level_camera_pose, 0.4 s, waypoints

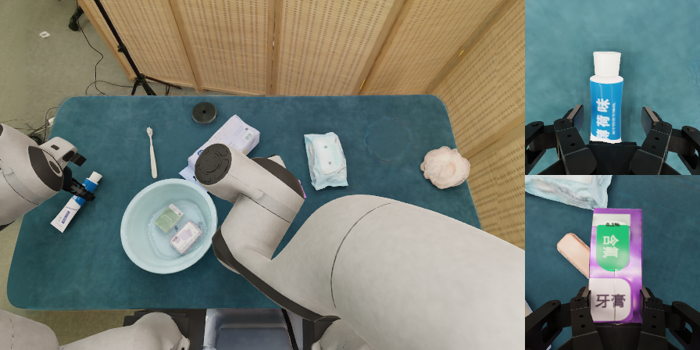R 19 710 213, 29 95 11, 33 1 -94, 46. L -544 816 272, 0 100 -1, 86 0 -51, 66. Camera 854, 0 93 37, 100 0 0
R505677303529595511533501406046 L364704318500600499586500449066

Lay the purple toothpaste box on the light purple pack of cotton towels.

R494679322530594517550500413006 L363708319500600500586500449066
